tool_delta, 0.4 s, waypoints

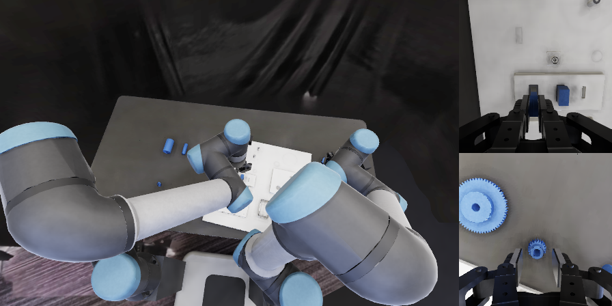R 407 900 344, 0 100 0, 20 0 -98, 31. L 33 884 355, 0 100 -3, 97 0 -23, 9. Camera 951, 2 90 44, 100 -2 0

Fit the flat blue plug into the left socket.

R500500500500500500499 L505497501501499500491
